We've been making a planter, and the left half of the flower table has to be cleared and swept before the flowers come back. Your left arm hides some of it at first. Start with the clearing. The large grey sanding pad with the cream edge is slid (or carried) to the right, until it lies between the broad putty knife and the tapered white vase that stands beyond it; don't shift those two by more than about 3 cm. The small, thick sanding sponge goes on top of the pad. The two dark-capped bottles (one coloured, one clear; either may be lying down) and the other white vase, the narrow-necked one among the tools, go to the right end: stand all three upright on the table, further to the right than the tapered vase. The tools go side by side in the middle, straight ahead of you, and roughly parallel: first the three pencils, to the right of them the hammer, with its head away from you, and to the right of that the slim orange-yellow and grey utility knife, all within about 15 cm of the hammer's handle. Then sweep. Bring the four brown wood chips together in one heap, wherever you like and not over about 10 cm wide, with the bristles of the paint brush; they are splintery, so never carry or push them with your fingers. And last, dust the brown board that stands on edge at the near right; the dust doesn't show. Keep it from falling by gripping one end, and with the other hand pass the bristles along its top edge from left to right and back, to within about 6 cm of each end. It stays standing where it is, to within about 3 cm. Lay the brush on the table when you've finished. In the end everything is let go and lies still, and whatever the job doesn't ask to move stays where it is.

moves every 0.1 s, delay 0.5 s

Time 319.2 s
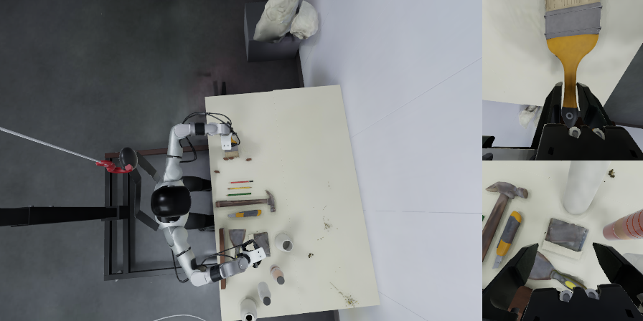C578 R520812206551583522540499408082e458772187 L489821349515597518401514504021e437766339

L498479507
L498477509
L498478509
L499484502499503499490
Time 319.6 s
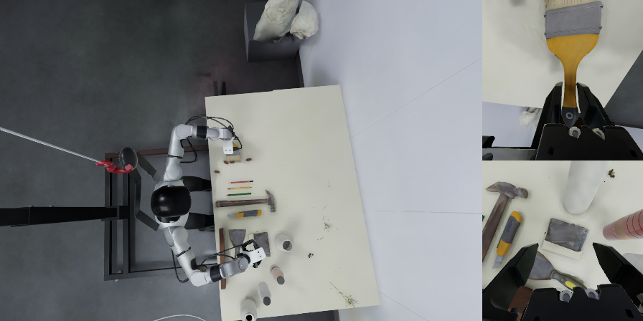C578 R520812206551583522540499408082e458772187 L490820346514597518401514504021e439766339

L501489495499506499490
L502491485498513499490
L503491478497519499490
L502491473497523499490
